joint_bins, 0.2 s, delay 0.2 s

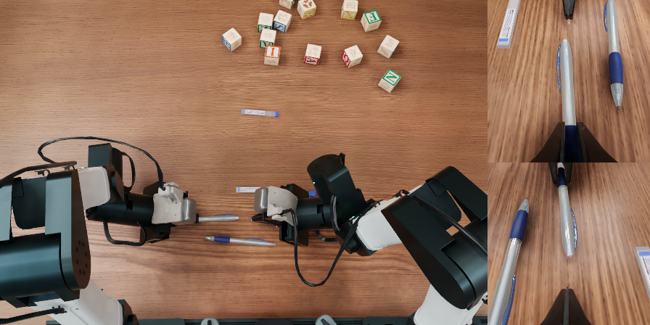R joints 33 108 26 35 -43 -36, 212 19 13, 4 83 -56, 100 -7 -3, 1. L joints 6 105 36 -32 52 103, 214 145 15, -2 -80 -60, -100 1 1, 10. Camera 30 54 898, 32 -1 -95, -1 -100 0

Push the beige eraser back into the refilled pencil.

128 124 130 122 127 126 0 128 128 128 128 128 128 20
